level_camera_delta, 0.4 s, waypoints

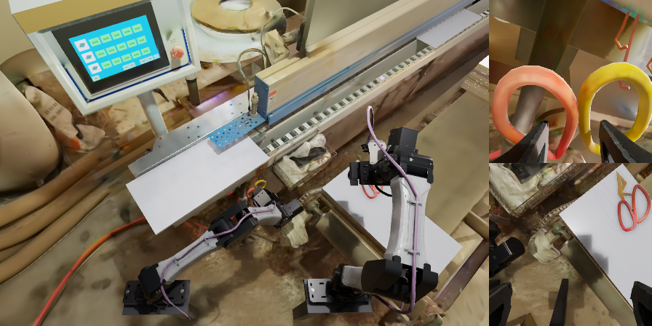R 372 718 425, 0 90 44, 100 1 0, 85. L 61 1063 549, -48 23 85, 74 -41 53, 35. Camera 1123, 0 84 55, 100 0 0

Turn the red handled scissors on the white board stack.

R539560533488490498487 L517484465497510500501
